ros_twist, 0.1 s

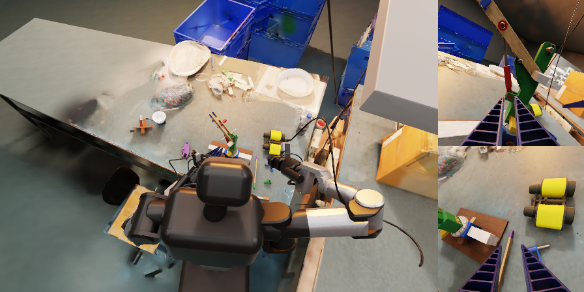R 392 -255 138, 68 36 -63, 21 -93 -30, 31. L 413 5 148, 80 -56 22, -59 -68 44, 18. Camera -172 -22 1221, 49 3 -87, 8 -100 1

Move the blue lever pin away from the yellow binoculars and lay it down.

right_twist: {linear: {x: 0.072, y: -0.060, z: -0.039}, angular: {x: 0.02, y: 0.18, z: -0.44}}
right_gripper: {position: 0.032}
left_twist: {linear: {x: 0.000, y: 0.000, z: 0.000}, angular: {x: 0.00, y: 0.00, z: 0.00}}
left_gripper: {position: 0.017}
